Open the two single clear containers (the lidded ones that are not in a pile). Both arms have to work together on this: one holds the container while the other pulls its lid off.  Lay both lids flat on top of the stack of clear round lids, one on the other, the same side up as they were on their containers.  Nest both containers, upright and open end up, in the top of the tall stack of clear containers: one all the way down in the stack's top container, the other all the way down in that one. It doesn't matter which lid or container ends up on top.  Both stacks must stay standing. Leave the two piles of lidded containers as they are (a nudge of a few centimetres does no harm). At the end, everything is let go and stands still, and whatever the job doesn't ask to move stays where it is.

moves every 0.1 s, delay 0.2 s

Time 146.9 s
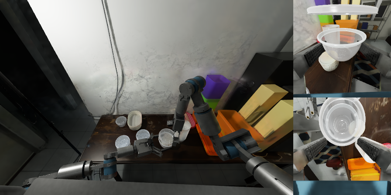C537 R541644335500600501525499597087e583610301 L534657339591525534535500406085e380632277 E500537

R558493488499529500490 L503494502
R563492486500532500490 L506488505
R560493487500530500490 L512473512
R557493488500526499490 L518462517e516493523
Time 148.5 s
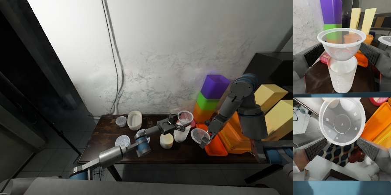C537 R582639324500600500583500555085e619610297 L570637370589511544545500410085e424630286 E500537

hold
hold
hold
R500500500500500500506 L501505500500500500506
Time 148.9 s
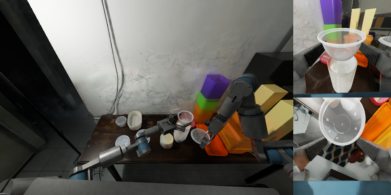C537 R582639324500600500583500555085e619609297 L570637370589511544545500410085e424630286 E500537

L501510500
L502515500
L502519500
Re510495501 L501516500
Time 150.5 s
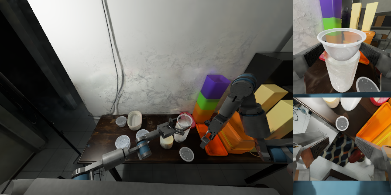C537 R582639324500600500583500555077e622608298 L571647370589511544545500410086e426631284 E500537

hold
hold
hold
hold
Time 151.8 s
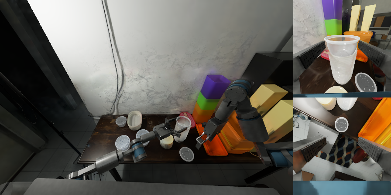C537 R580648325500600501591500541090e623612294 L563646367589510545545500411091e418634280 E500537

R486564501499528500500 L458501486500498501500
R486564501499528500500 L452503491
R487558501500525500500 L444507499499496501500
R488552500500522500500 L437509508498493502500
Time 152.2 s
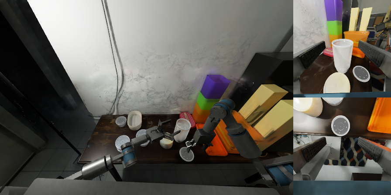C537 R574677327500600500600500494090e620625281 L546645361588511546546501411091e402638274 E500537

R492536500500515500500 L436512510498493502500
R495522499499509500500 L436511511499494502500
R497510500500504500500 L436511511499493502500
R499503500 L436510511498493502500
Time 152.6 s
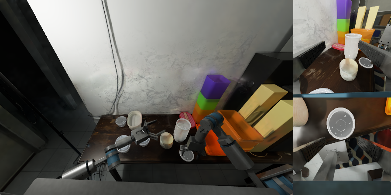C537 R571693327500600500595500470090e616632273 L519649366583514554554501416091e384638266 E500537

L436511510498494502500
L436510511499494502500
L436510511499493501500
L436509511499493501500
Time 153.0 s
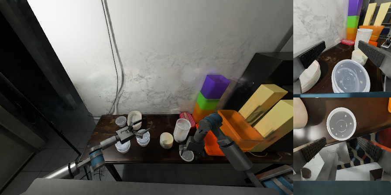C537 R570693328500600500595500470090e616632272 L495652372578517561561500421091e370634260 E500537

L436510510498493502500
L436510510498493502500
L436510510499494502500
L436510511499494502500
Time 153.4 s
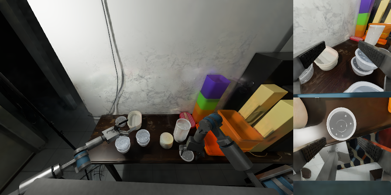C537 R570693328500600500595500470090e616632272 L465656378570520569570500429091e356627253 E500537

L436510511498493501500
L437510511498493501500
L445520515499494502500
L454529519499495502500
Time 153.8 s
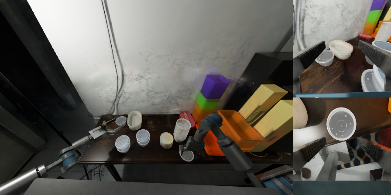C537 R570693328500600500595500470090e616632272 L438660384562522575577500436091e348621250 E500537

L476536521499496501500
L494539522
L504529516
L505516511
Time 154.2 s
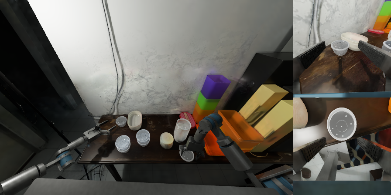C537 R570693328500600500595500470090e616632272 L425676392557525578581500441091e348621253 E500537

L504507505
L501502501
hold
hold
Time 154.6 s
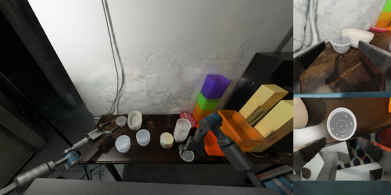C537 R570693328500600500595500470090e616632272 L426681395557525578581500441091e352624257 E500537

hold
R500505500
R499510499
R499515499
R499518499
R500518498
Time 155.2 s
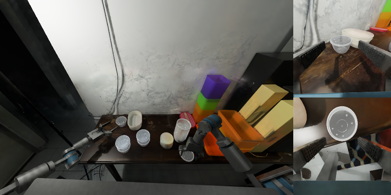C537 R570697328500600501595500469090e616633271 L426681395557525578581500441091e352624257 E500537

R500518498
R500515500
R500511502
R501505505
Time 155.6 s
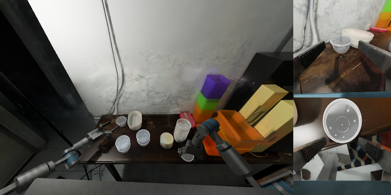C537 R570703327500600501595500469090e616634269 L426681395557525578581500441091e352624257 E500537

R502501506
R501500503
hold
R500500501500500500460
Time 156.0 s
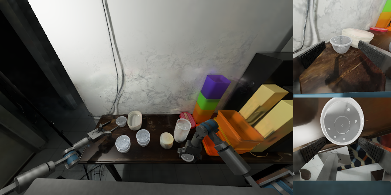C537 R570706328500600500595500469092e615634269 L426681395557525578581500441091e352624257 E500537

R500499501500500500460
R500499501500499500460
R500499500500499500460
R500500500500499500460
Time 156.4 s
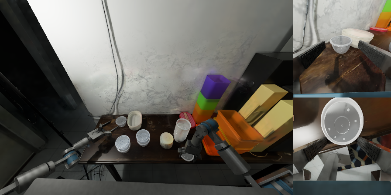C537 R570705329500600500595500469087e615634269 L426681395557525578581500441091e352624257 E500537

hold
hold
hold
R500499500500500500514
R500499500500500500507
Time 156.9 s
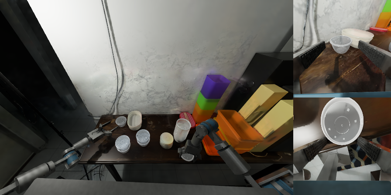C537 R570705329500600500595500469087e615634269 L426681395557525578581500441091e352624257 E500537

R500500501500500500506
R500500502
R500499502
R501499503
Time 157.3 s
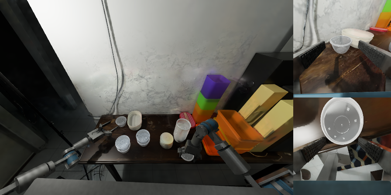C537 R570705329500600500595500469090e615634269 L426681395557525578581500441091e352624257 E500537

R501500502500500500483
R500500501500500500483
R500500500500500500486
R500500500500500500487
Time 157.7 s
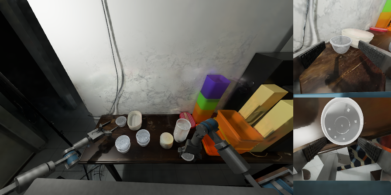C537 R571705329500600500595500469088e615634270 L426681395557525578581500441091e352624257 E500537

R500500500500500500487
hold
R499493499
R498485498
R493468496
R488454493
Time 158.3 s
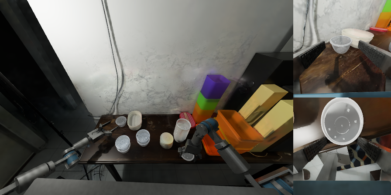C537 R570704329500600500595500470088e615633271 L426681395557525578581500441091e352624257 E500537

R474452495
R463455496
R447471503
R437488508
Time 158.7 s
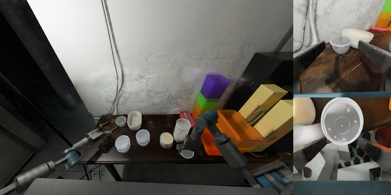C537 R560684326500600499595499470088e606630279 L426681395557525578581500441091e352624257 E500537

R439495517
R444497525
R465499538e464479518
R484500547e475477519
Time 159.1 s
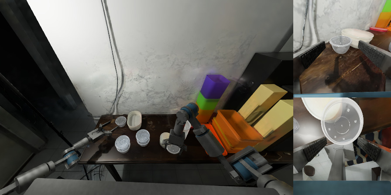C537 R539680333500600499595500470088e591625288 L426681395557525578581500441091e352624257 E500537

R496501536
R500500523
R500500511
R500499503
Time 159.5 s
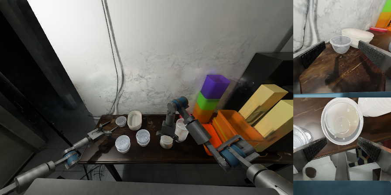C537 R533681348501600500595499470088e582617295 L426681395557525578581500441091e352624257 E500537

hold
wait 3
R500504501 L502505504
R500508502 L505512508
R501509502 L510522516
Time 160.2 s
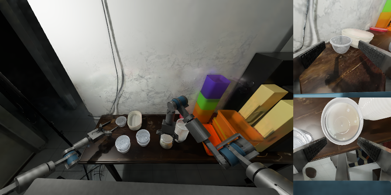C537 R533681350501600500595500470087e581616296 L426681396557525578581500441091e354624259 E500537

R501509502 L514530523
R500509501 L516523524
R500508500 L515514522
R500504499500500500514 L515509521
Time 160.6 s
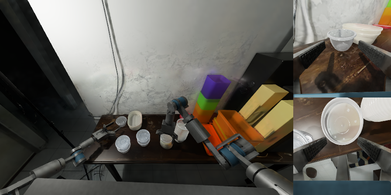C537 R533684352500600500595500469087e581617295 L431693403557525578581500441091e363627267 E500537

R501501499500500500507 L515507521
R501500500500500500506e495502496 L514504518
Re494502496 L512502516
L506501509501500500460
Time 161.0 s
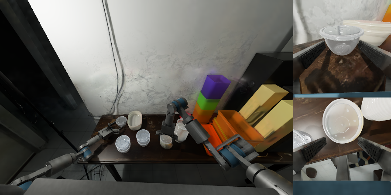C537 R533685352500600500595500470090e581617295 L437696410557525578581500441091e370629276 E500537

L502499503501500500460
L500500500500500500460
L501501500500500500460
L500501500500500500460
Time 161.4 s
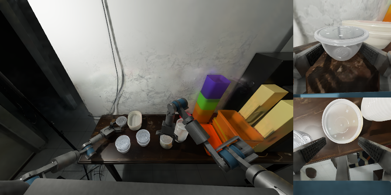C537 R533685351500600500595500470091e580618294 L439696413557524578581500441083e374628280 E500537

hold
hold
hold
hold
